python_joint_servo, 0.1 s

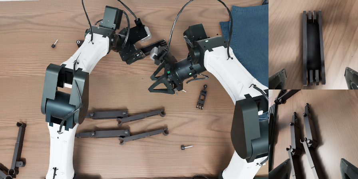R joints 14 110 81 -58 -57 -51, 321 -30 149, -16 82 -55, 85 -16 -50, 57. L joints -18 136 104 -32 30 45, 497 12 53, 22 -59 -78, -93 -36 1, 72. Camera 30 19 907, 34 1 -94, -2 -100 -2
right.servo_j([0.243, 1.927, 1.416, -1.018, -0.991, -0.882])
right.gripper.move(0.057)
left.servo_j([-0.318, 2.369, 1.813, -0.565, 0.525, 0.784])
left.gripper.move(0.072)

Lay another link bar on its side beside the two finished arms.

right.servo_j([0.273, 1.929, 1.396, -0.959, -1.032, -0.848])
left.gripper.move(0.073)
